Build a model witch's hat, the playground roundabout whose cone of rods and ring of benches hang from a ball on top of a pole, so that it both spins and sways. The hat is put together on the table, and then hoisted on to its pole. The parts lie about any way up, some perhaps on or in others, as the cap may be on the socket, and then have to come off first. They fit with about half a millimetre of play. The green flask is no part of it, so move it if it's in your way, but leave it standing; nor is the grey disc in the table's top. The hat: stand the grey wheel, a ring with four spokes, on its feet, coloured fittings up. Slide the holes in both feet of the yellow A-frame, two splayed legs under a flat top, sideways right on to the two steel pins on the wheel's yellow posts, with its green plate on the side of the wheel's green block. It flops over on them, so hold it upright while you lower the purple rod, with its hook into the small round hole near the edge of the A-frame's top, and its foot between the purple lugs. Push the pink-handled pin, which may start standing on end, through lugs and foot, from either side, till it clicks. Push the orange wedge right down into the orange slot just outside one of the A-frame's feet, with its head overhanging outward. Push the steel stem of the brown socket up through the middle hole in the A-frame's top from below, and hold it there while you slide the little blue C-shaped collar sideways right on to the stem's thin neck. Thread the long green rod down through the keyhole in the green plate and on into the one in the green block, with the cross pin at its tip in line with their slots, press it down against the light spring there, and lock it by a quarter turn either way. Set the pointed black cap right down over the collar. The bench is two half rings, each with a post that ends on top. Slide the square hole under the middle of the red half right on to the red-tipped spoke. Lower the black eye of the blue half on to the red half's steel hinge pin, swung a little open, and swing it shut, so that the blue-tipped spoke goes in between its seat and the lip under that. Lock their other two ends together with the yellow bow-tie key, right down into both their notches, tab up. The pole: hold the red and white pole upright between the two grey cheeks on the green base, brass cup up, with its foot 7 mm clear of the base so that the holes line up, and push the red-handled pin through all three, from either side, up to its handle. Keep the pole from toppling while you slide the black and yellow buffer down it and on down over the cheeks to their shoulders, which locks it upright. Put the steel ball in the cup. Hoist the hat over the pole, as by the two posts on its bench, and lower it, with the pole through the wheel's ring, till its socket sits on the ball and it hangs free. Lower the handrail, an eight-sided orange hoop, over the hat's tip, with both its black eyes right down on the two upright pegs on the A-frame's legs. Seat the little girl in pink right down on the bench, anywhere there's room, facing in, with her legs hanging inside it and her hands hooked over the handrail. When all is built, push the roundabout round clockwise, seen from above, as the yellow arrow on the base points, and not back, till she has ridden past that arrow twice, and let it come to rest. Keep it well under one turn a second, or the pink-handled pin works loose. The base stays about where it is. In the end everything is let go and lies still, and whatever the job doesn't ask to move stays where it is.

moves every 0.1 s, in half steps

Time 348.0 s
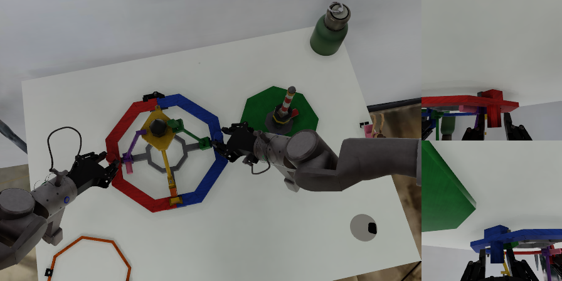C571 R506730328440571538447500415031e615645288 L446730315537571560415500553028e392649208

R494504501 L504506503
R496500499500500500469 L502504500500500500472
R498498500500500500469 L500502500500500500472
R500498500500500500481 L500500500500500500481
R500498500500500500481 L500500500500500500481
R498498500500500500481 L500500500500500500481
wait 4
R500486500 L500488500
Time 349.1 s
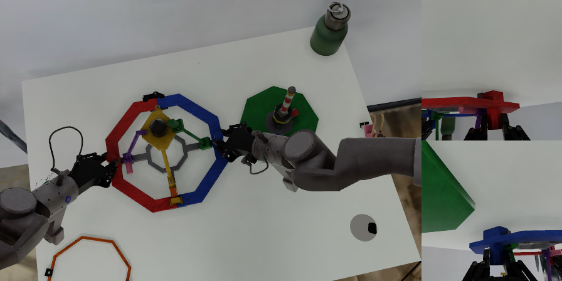C571 R506730328440571538447500416020e614646288 L447730315537571560415500553020e392649209

R500474500 L500476500
R500446502 L500448502
R501424506 L501424506
R510408512 L510408512
R520406514 L522404514
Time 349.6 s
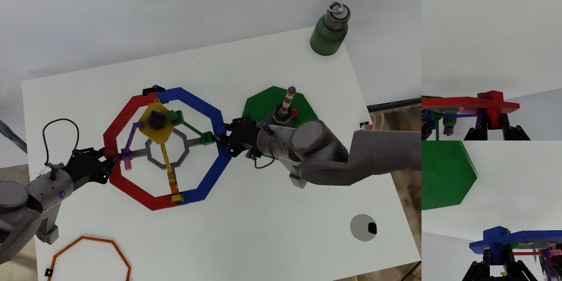C571 R508717328441572537447500415020e619640286 L449717314538572558415501553020e391645207

R529406518 L529404518
R533406519 L535406519
R537408519 L537408521
R537408519e537484464 L537408521
R537408519e535488464 L537406519
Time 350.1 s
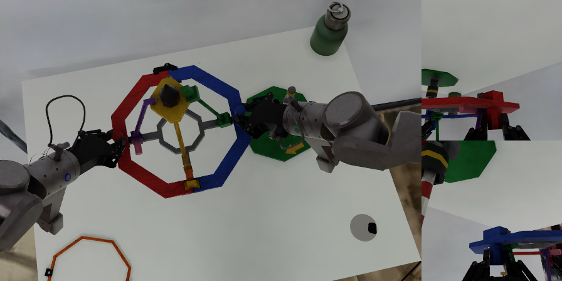C571 R516696331441572537447500415020e628633278 L458696317538572558415502553020e392643211

R537410519 L537408519
R545416523 L546414523
R552422524 L554420525
R562444526 L562442526e517504562
R566462529 L568460529
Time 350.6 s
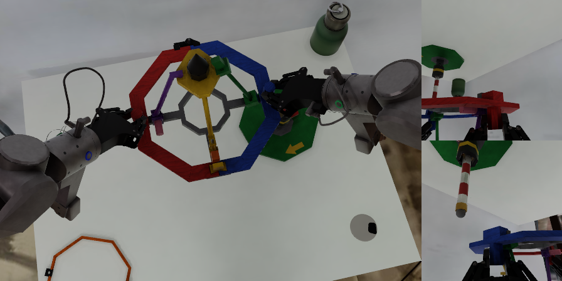C571 R528681335441571537447500415020e635630270 L469681321537572559415500553020e393642221

R553480520 L553478520
R553488520 L553486520
R563494522 L563490522
R555496521 L557492521
R555496521 L557494521e524486547
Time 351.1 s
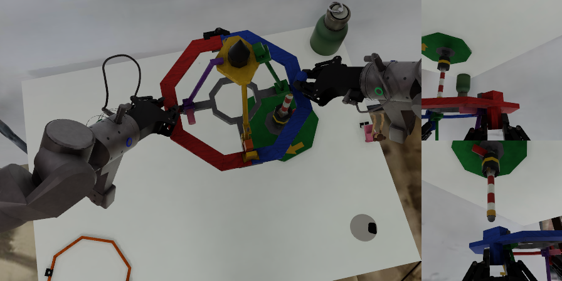C571 R543679340441571537447500415020e640632261 L484679326537572559415500553020e400643236

R565496525 L565494523e531482553
R555496521 L555492521
R555496521 L555492521
R565496523 L565494523
R555496519 L557494519
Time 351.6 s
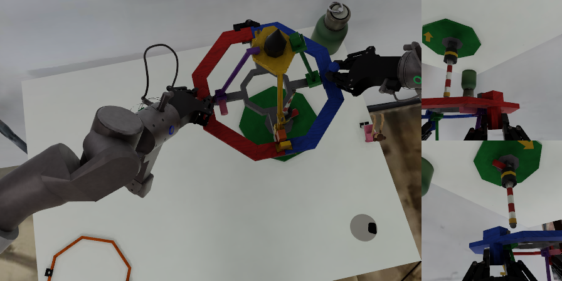C571 R558678344441571537447500415020e643634256 L499679331537571559415500553020e408641248

R555500521 L555498519
R563504522 L563502522
R555504519 L553504518
R534530513 L535528511
R521556508 L521554508
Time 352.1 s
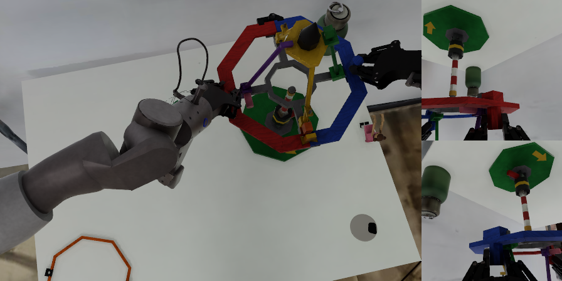C571 R569682349440570538447501415020e644635253 L510683335537571560415499553020e415643256

R516556501 L516554501
R508558500 L508554500
R502564502 L502562500
R503562496 L501560496
R501558496 L501554496
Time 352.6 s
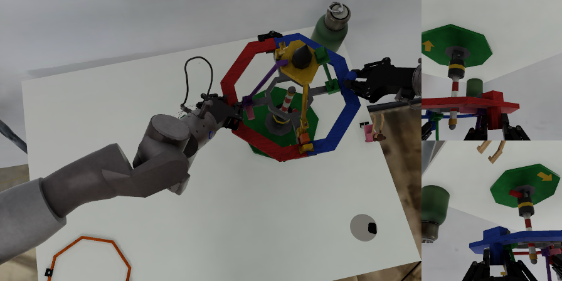C571 R570697349440571538447501415020e644636253 L512697336537571560415499553020e417649256

R500554500 L500550500
R500552498 L500550498
R502538498 L502536498
R502530500 L502528500
R502526500 L500524500
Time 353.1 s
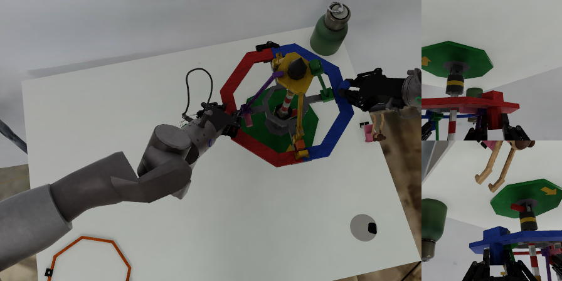C571 R570707348440571538447500415020e643637255 L512707335537571560415500553020e417653255

R500522500 L500520500
R500518500 L500516500
R502516502 L500512502
R502514502 L502510502
R502514502 L502510502
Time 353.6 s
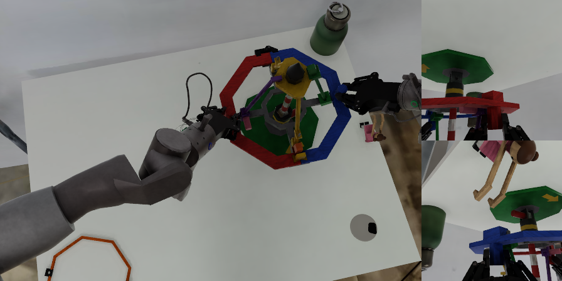C571 R570711348440571538447500415020e643637256 L511711335537571560415500553020e417655255

R502514500e500512500 L502512500
R502510500e500512500 L502508500
R502506498
hold
L502496502
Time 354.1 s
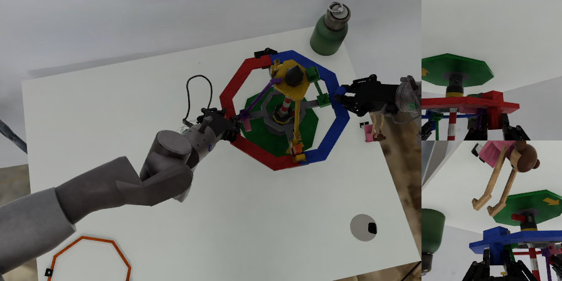C571 R570713348440571538447500415020e643638256 L511713335537571560415500553020e418656255

L502496502
L502496502
L502496502
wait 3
R504504501 L504504501
R508508502 L508508502
R508508502 L508510502
R504512501 L504512499
R500514500 L500514498
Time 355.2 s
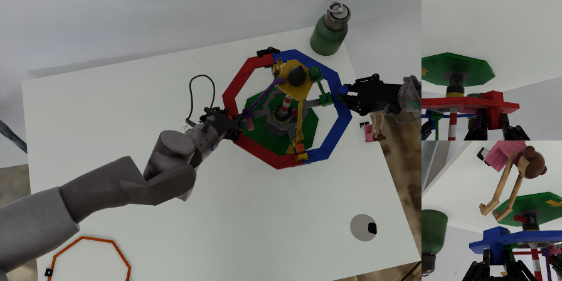C571 R572714349440571538447500415020e643639256 L513714336537571560415500553020e419657255

R498514498 L498514498
R498516498 L498516498
R498516498 L500516500
R498516498 L500514498
R498514500 L498514498
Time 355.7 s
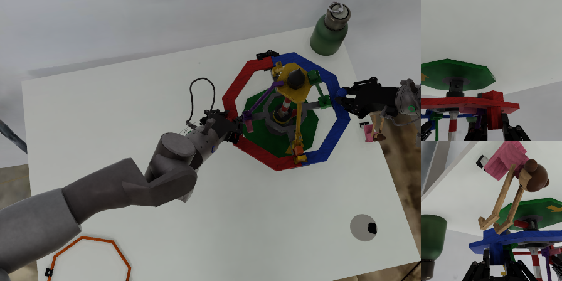C571 R572717349440571538447501415020e642639257 L513717336537571560415500553020e419658255

R498516500 L498516498
R498516498 L498516498
R498514498 L500514498
R498510498 L500510500
R498508500 L500508500
